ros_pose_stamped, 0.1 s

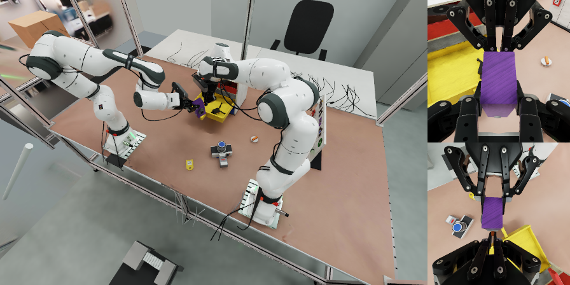R 285 5 307, -21 19 -96, 50 86 6, 8. L 226 38 334, 73 -42 -53, -51 -86 -3, 37. Camera -466 -403 1069, 53 25 -81, 43 -90 0
right_pose: {position: {x: 0.2853, y: 0.0046, z: 0.3071}, orientation: {x: -0.254, y: -0.957, z: -0.065, w: 0.126}}
right_gripper: {position: 0.0079}
left_pose: {position: {x: 0.2260, y: 0.0384, z: 0.3345}, orientation: {x: 0.843, y: -0.238, z: 0.468, w: 0.117}}
left_gripper: {position: 0.0371}

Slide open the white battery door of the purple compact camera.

right_pose: {position: {x: 0.2834, y: 0.0049, z: 0.3112}, orientation: {x: -0.262, y: -0.955, z: -0.060, w: 0.124}}
right_gripper: {position: 0.0000}
left_pose: {position: {x: 0.2253, y: 0.0381, z: 0.3318}, orientation: {x: 0.844, y: -0.239, z: 0.466, w: 0.116}}
left_gripper: {position: 0.0002}
